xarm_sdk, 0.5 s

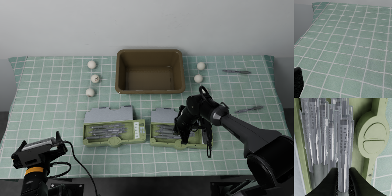R 229 -118 82, -10 21 -97, -99 6 11, 10. L 178 348 182, 86 29 -43, 30 -95 -5, 99. Camera 4 12 871, 42 -2 -91, -2 -100 1
right.set_servo_cartesian([229.2, -118.4, 81.9, 173.5, 11.6, -94.6])
right.set_gripper_position(85)
left.set_servo_cartesian([177.6, 348.2, 181.9, -173.7, -64.5, 11.8])
left.set_gripper_position(846)

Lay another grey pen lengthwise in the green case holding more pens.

right.set_servo_cartesian([229.0, -116.1, 75.7, 173.2, 11.4, -94.5])
right.set_gripper_position(23)
left.set_servo_cartesian([177.6, 348.0, 181.9, -173.7, -64.5, 11.8])
left.set_gripper_position(850)
